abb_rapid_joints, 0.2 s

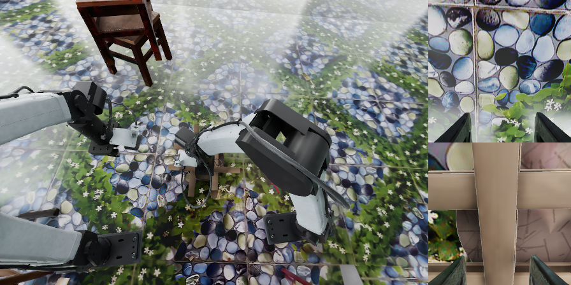R joints 49 128 70 -34 0 -33, 236 -20 71, -2 -2 -100, 99 -14 -2, 50. L joints -2 103 62 -49 0 92, 302 277 180, 0 0 -100, -100 7 0, 49. Camera 55 0 724, 40 -9 -91, -11 -99 5
T_ROB_R: MoveAbsJ [48.7,128.2,70.4,-33.6,-0.3,-33.5], vmax, fine, tool0;
T_ROB_R: g_MoveTo 49.6;
T_ROB_L: MoveAbsJ [-2.5,102.9,61.9,-49.1,0.1,91.7], vmax, fine, tool0;
T_ROB_L: g_MoveTo 48.7;

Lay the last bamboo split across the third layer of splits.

T_ROB_R: MoveAbsJ [44.9,115.0,65.4,-40.7,-0.3,-37.5], vmax, fine, tool0;
T_ROB_R: g_MoveTo 50.4;
T_ROB_L: g_MoveTo 49.8;
